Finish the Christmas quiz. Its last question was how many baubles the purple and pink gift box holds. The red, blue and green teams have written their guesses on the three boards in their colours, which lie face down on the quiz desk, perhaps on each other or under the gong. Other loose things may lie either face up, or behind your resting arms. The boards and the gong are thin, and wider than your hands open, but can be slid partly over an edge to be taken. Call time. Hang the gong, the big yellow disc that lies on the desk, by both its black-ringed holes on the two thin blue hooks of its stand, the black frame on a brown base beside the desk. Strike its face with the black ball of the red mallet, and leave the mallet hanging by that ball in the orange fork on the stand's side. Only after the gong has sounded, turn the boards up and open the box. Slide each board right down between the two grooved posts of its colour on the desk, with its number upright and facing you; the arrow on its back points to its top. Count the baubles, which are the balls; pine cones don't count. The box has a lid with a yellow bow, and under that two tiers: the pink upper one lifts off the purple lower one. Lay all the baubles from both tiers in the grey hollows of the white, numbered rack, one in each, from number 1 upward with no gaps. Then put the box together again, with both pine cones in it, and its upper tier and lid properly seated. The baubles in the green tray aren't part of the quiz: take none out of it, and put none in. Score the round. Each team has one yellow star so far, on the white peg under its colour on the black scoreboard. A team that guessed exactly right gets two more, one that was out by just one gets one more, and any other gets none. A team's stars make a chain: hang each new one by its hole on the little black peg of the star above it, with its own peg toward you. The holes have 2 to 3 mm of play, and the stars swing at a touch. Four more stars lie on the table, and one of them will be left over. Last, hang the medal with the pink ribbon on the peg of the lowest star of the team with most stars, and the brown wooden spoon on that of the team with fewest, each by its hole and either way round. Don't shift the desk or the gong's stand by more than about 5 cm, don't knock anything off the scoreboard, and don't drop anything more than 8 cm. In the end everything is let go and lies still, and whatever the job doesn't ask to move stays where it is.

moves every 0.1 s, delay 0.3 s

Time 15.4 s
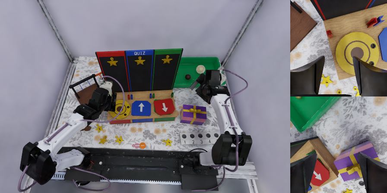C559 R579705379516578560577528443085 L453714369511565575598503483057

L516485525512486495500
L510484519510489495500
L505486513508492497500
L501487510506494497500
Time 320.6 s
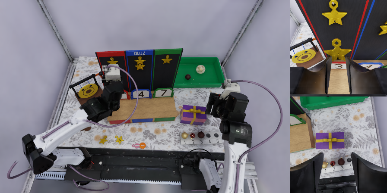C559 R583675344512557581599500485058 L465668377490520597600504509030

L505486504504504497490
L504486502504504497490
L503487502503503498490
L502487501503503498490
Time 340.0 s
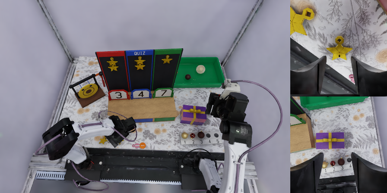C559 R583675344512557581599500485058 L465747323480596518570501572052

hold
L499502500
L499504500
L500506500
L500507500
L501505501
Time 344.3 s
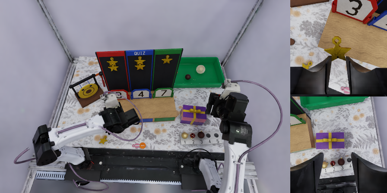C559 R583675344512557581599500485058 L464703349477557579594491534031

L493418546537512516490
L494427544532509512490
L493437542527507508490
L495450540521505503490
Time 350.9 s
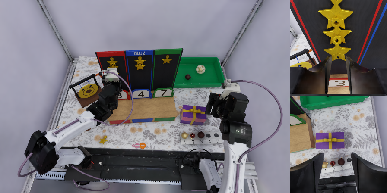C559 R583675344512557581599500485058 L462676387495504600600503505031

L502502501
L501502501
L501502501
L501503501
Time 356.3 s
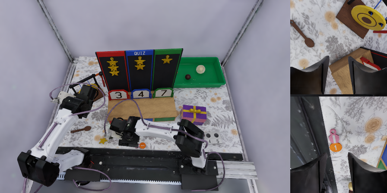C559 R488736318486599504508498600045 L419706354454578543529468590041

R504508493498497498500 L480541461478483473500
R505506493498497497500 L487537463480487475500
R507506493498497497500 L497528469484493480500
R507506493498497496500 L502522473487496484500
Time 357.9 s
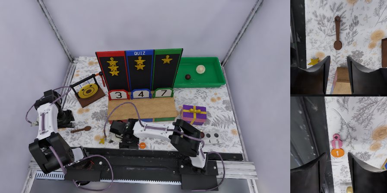C559 R489741316488599500503500600045 L401724338486599497477500597036

R500507500500499501500
R500515500500498501500
R501520499500496502500
R497521500500496503500
R493515501501496504500
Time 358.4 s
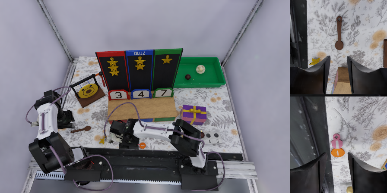C559 R489741316489599500502500600045 L401724338487599496477501597036

R490509502501497505500
R490504503501498505500
R491502503501499504500
R492501503501500503500
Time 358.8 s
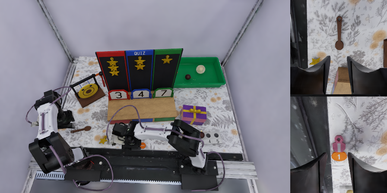C559 R492747315490599499500501600045 L401724338487599496477501597036

R493501502
R494501502
R496501502
R497501501
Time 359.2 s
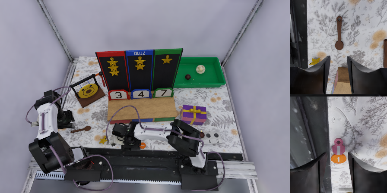C559 R490747315488599499499501600045 L401724338487599496477501597036

hold
hold
hold
hold
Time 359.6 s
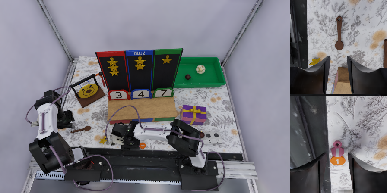C559 R489747316486599500499500600045 L401724338487599496477501597036

hold
R500502500
R500506501
R500506501
R500505500
R502504500
R502503500
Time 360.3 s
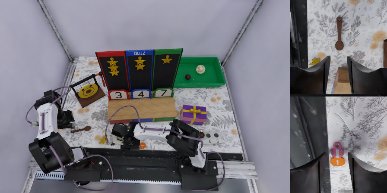C559 R489748316486599500499500600045 L401724338486599496477501597036

R502502500
R503502500
R503502499
R503502499
R502501500
hold
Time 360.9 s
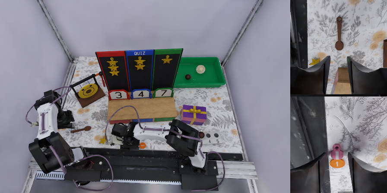C559 R489749316486599500499500600045 L401724338486599496477501597036

hold
hold
R500500500500500500469
R500500500500500500469
R500500500500500500478
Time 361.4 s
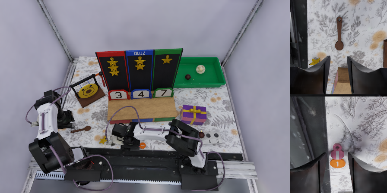C559 R489749316487599500499500600045 L401724338486599496477501597036

R500500500499500500490
R500500500499500500490
R500500499499500500490
R500489498
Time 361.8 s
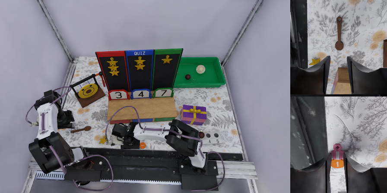C559 R489749316486599500499500600025 L401724338486599496477501597036

R500478499
R499465500500500500490
R497451502501501502490
R490444512506507508490
R488442520511513513490
R485442529515520518490
R482443537518525521490
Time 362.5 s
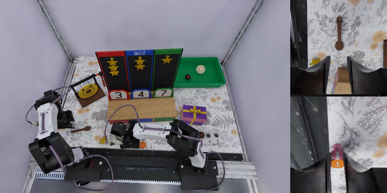C559 R488743316487599499499501600025 L401724338486599496477501597036

R478444544520528523490
R475445548522529525490
R474444550523530526490
R474442551523530527490
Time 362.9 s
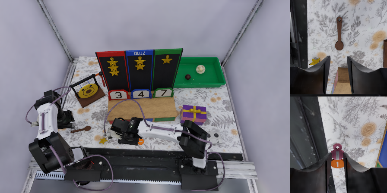C559 R486732320477597511512492599025 L401724338486599496477501597036

R474439552524531528490
R474435553524532529490
R474432553525532530490
R473428554526532531490
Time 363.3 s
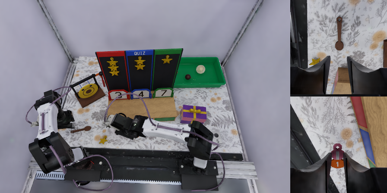C559 R480723331466587536539478589025 L401724338486599496477501597036

R474426553526532532490
R476425552526532532490
R477427551526533532490
R478430550525533531490
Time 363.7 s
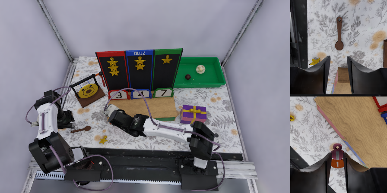C559 R475714341463573557560472575025 L401724338486599496477501597036

R479435549524533530490
R482437547524532529490
R485436545524532529490
R487434543524532529490
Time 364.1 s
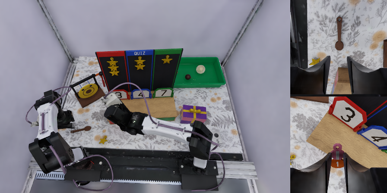C559 R469700353466551579582475551025 L401724338486599496477501597036

R490441543521528526490
R495451542518524523490
R501466542512518517490
R506475544509514512490
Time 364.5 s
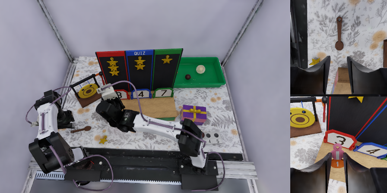C559 R462689364479529593595484527025 L401724338486599496477501597036

R508479540506511509490
R507481534505508507490
R506481522505506507490
R504480514505504506490
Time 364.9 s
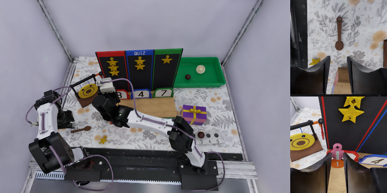C559 R459685376489518598599494512025 L401724338486599496477501597036

R503480509504503506490
R503481507504503505490
R504483507503503505490
R504482507503503505490
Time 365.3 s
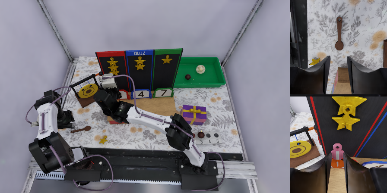C559 R460685380491516598599495510025 L401724338486599496477501597036

R504484507503503505490
R504486506503503504490
R503491503502503502490
R503495501
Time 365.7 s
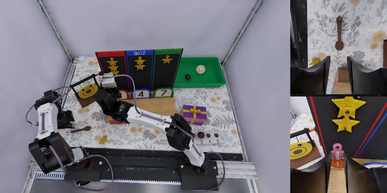C559 R460684381491515598599496510025 L401724338486599496477501597036

R502497499
R501501499
R501504499
R500504499
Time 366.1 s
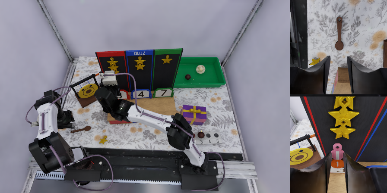C559 R461680382493512599600500507025 L401724338486599496477501597036

R500504499
R499504499
R499504499
R500504499
R500504499
R499504499
R501504503
R503504507
R504503510
R506503514
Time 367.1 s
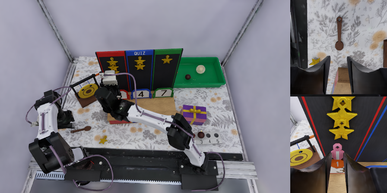C559 R461680382494512599600499506025 L401724338486599496477501597036

R505503512
R502503508
R498503504
R496503501499497501490
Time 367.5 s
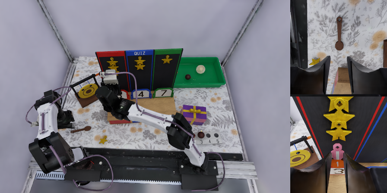C559 R463680384495512599600498505025 L401724338486599496477501597036

R496503501499497501490
R497503501
R499503502
R500502502
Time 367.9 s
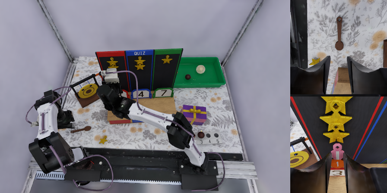C559 R463680385495513599600498505025 L401724338486599496477501597036

R501502501
hold
hold
hold
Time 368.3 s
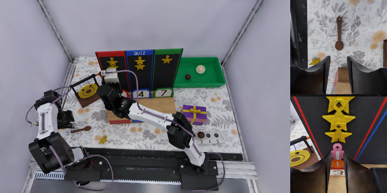C559 R463681386493513599600498507025 L401724338486599496477501597036

R500497500
R500497500
R500497500
R500497500
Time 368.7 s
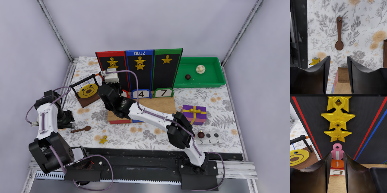C559 R463681386493514599600498507025 L401724338486599496477501597036

R500497502
R500497505
R499497507
R499496509
R498496508
R497495505
R497494503
R497494501
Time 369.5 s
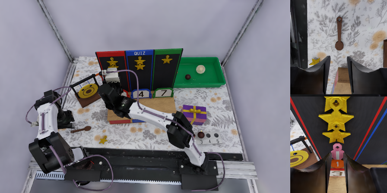C559 R464682387494514599600498506025 L401724338486599496477501597036

R497493501
R497493502
R498494501
R499498501
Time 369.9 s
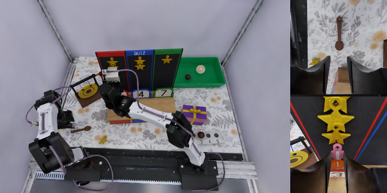C559 R463682388494514599600498506025 L401724338486599496477501597036

hold
R501502500
R501502500
hold
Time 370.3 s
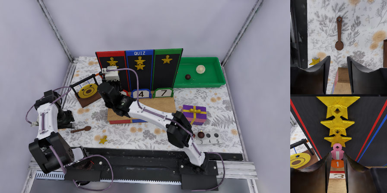C559 R463680388493513599600500507025 L401724338486599496477501597036

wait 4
R501502500500500498490
R501503500500500497490
R501503500500500496490
R501504501500500495490
R501504501500500496490
R500503501
hold
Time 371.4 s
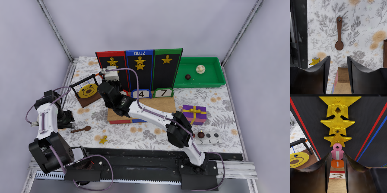C559 R463680388493513599600497507025 L401724338486599496477501597036

hold
hold
hold
hold
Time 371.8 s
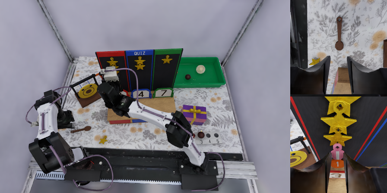C559 R463681388493514599600494508025 L401724338486599496477501597036

R500499501
R500499502501501502490
R500500503
R500500504501501503490
R499499504502501503490
R499498502502501503490
R499497501502500503490
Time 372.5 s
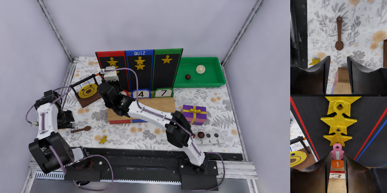C559 R463682389494514599600494507025 L401724338486599496477501597036

R499498501501500503490
R499498501
hold
hold
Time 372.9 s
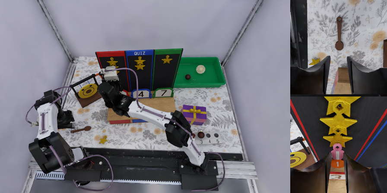C559 R463682389494513599600494507025 L401724338486599496477501597036

hold
hold
R500503501
R500504502
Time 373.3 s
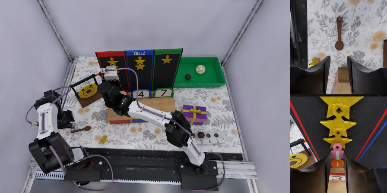C559 R463681390494512599600496507025 L401724338486599496477501597036

R501505504
R500506505
R499507504
R498507502
R497506500
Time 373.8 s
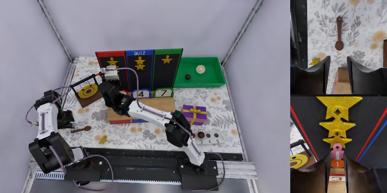C559 R463681391494512599600497506025 L401724338486599496477501597036

R497505499
R498505499
R498505499
R498504499
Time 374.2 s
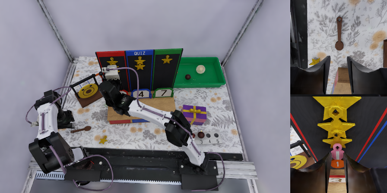C559 R463681391495512599600497506025 L401724338486599496477501597036

R498504499
R499503499
R499502499
hold
hold
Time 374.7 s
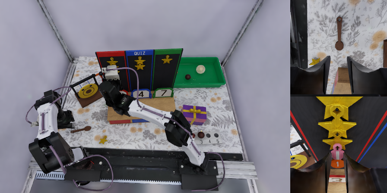C559 R463682391494512599600497507025 L401724338486599496477501597036

hold
R500501500500500499530
R500500500500500499530
R500501499500500499525
hold
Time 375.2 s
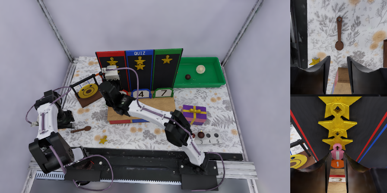C559 R463682391494512599600497507029 L401724338486599496477501597036

hold
hold
hold
hold
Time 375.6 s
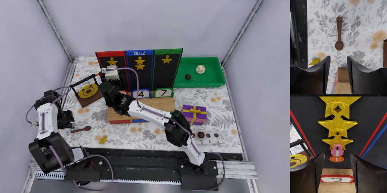C559 R463683391494512599600496507054 L401724338486599496477501597036

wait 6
R501498490 L500509500
R502497480 L501518501500499499500
R505494470 L502530501
R506483462501501503500 L502537503
R517469461502502506500 L500535504
R529460465502504509500 L499531507
R551462473499506508500 L498523508504498501500
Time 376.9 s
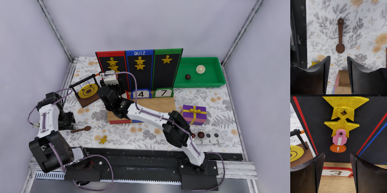C559 R462691385493516598599489509054 L402731337487599494477503597036

R565467480496508508500 L498519508504498501500
R581475483493509506500 L498511506503499501500
R591480484492509505500 L499506505
R598485485490509504500 L500503504
